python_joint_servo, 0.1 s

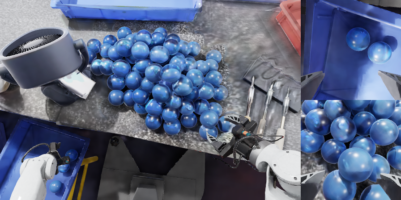R joints -114 -60 110 -128 -9 38 65, 344 -215 99, 50 50 -71, 76 -64 9, 79. L joints 122 -65 -101 -84 71 1 -45, 158 455 -218, 15 22 -96, -98 -11 -18, 78. Camera 212 5 765, 28 4 -96, 14 -99 0
right.servo_j([-1.983, -1.055, 1.913, -2.228, -0.152, 0.664, 1.140])
right.gripper.move(0.079)
left.servo_j([2.132, -1.129, -1.757, -1.462, 1.237, 0.016, -0.794])
left.gripper.move(0.078)

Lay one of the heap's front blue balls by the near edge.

right.servo_j([-1.982, -1.053, 1.908, -2.229, -0.153, 0.653, 1.138])
